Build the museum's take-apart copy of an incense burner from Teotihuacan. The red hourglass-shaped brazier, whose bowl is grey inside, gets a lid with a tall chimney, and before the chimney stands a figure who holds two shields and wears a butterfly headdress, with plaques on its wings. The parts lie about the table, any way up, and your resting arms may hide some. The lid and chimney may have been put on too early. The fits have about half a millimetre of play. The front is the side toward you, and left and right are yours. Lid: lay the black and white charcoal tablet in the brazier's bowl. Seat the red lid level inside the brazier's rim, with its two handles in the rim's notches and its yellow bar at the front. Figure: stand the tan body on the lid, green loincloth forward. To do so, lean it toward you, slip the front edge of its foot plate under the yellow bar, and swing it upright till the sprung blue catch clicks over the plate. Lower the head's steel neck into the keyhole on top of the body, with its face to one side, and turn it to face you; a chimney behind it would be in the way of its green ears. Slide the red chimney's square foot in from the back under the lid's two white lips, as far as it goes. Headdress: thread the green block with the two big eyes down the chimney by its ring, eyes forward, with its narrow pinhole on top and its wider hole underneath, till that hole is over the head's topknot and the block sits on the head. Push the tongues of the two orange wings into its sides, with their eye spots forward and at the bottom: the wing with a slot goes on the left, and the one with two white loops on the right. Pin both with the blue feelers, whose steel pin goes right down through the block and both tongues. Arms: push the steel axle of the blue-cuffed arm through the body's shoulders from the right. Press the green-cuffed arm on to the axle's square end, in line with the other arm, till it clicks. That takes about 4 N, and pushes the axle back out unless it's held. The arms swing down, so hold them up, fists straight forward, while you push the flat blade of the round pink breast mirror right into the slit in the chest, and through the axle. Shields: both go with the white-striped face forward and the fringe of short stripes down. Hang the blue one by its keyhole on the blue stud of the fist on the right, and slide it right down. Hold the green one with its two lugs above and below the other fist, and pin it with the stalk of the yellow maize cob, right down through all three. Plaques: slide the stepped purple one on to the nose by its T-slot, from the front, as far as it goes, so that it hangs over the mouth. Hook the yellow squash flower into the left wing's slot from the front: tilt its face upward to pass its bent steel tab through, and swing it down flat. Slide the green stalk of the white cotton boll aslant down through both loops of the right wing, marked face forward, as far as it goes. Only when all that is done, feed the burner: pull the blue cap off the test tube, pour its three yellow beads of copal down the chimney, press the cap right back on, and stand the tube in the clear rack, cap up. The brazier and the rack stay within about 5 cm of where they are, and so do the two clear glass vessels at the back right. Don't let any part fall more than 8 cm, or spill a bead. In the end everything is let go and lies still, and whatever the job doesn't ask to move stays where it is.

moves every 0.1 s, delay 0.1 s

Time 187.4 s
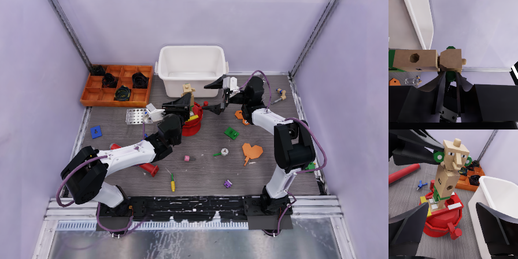C560 R511676392401494510511468594086 L493665385511500599497400500018

L499502500499524502490
L499501500499524502490
L499501500499524502490
L499501500499524502490
L499501499499524502490
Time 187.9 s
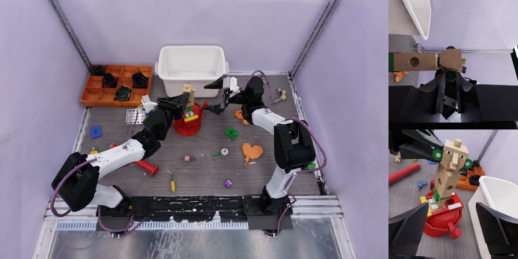C560 R511676392401494510511468594086 L492665385537500593498400501018

L499501498499524501490
L498502498499523501490
L498501499499523501490
L500501500499523501490
L501501501499524501490
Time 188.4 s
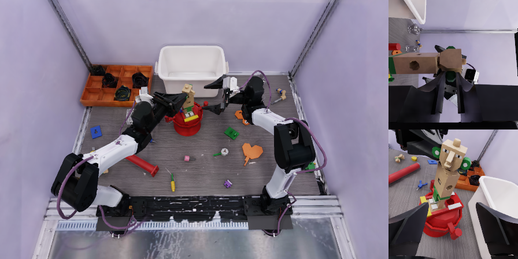C560 R511676392401494510511468594086 L491665385558500582499400501018

L501501501499524502490
L501501501499524502490
L501501501499524501490
L501501501499524501490
L500501502499523501490
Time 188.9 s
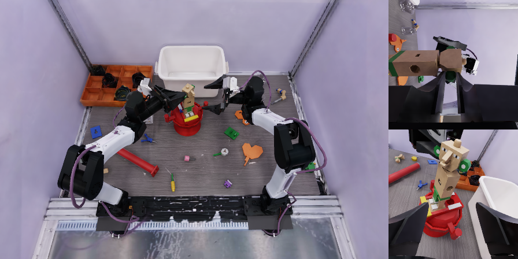C560 R511676392401494510511468594086 L491665386579500561499400501018

L500501502499523501490
L500501502499523501490
L499501503498522501490
L498501503498522501490
L498501503498521501490
